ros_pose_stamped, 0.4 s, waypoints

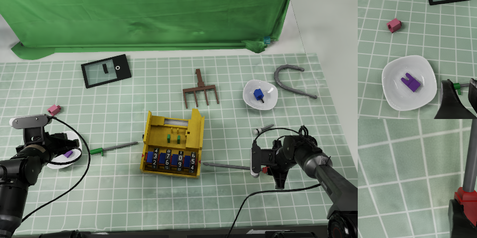R 215 -293 44, 0 0 -100, 99 -10 0, 18. L 264 325 197, 64 8 -76, 12 -99 0, 23. Camera -1 -1 860, 44 0 -90, 0 -100 0
right_pose: {position: {x: 0.2151, y: -0.2934, z: 0.0438}, orientation: {x: 0.742, y: 0.670, z: -0.001, w: 0.001}}
right_gripper: {position: 0.0178}
left_pose: {position: {x: 0.2639, y: 0.3251, z: 0.1971}, orientation: {x: -0.937, y: -0.058, z: -0.344, w: 0.019}}
left_gripper: {position: 0.0229}

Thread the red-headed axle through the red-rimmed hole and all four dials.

right_pose: {position: {x: 0.2153, y: -0.2824, z: 0.0443}, orientation: {x: 0.742, y: 0.670, z: 0.000, w: 0.001}}
right_gripper: {position: 0.0000}
left_pose: {position: {x: 0.2640, y: 0.3253, z: 0.1969}, orientation: {x: -0.937, y: -0.058, z: -0.344, w: 0.019}}
left_gripper: {position: 0.0226}
